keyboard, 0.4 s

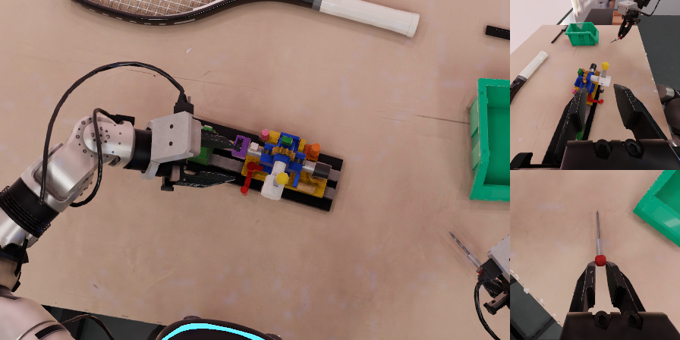R 325 887 103, -29 86 42, 82 0 58, 14. L -36 767 233, 90 43 0, 0 2 -100, 38. Camera 936, 0 96 28, 100 0 0

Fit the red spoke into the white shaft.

R> a55 r6 w20 i5 q9 x14 L> d15 r6 s8 e2 j10
